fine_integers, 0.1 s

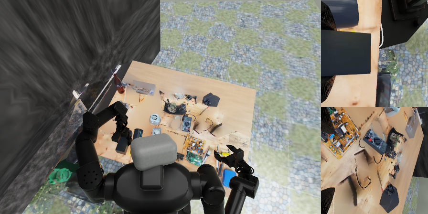R 268 -443 175, 75 30 -58, 37 -93 0, 92. L 325 250 84, -39 12 -91, 27 96 1, 71. Camera -46 -32 1394, 46 0 -89, -1 -100 0
26844,-44278,17549,-26043,-5041,-13332,9240,32464,25004,8355,-3696,-26964,-905,7119

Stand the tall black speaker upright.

26844,-44278,17549,-26043,-5041,-13332,9240,32618,24898,8468,-3693,-26991,-868,5608
